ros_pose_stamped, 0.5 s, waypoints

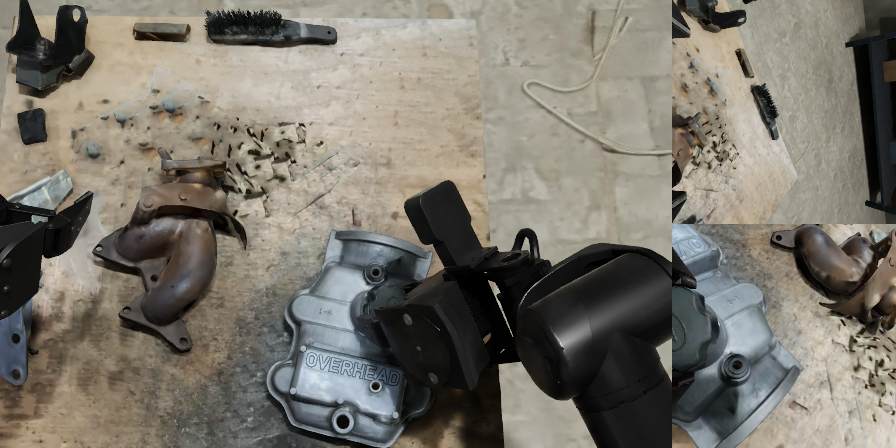R 345 -22 93, -2 56 -83, 73 -56 -40, 61. L 365 322 273, 79 -23 -57, -29 -96 -1, 105. Camera 183 -5 972, 27 7 -96, 26 -97 0
right_pose: {position: {x: 0.3449, y: -0.0224, z: 0.0925}, orientation: {x: -0.876, y: -0.384, z: -0.106, w: 0.273}}
right_gripper: {position: 0.0606}
left_pose: {position: {x: 0.3646, y: 0.3223, z: 0.2732}, orientation: {x: 0.876, y: -0.131, z: 0.459, w: 0.063}}
left_gripper: {position: 0.1046}

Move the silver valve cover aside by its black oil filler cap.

right_pose: {position: {x: 0.4649, y: -0.0166, z: 0.1036}, orientation: {x: -0.943, y: -0.132, z: -0.185, w: 0.241}}
right_gripper: {position: 0.0192}
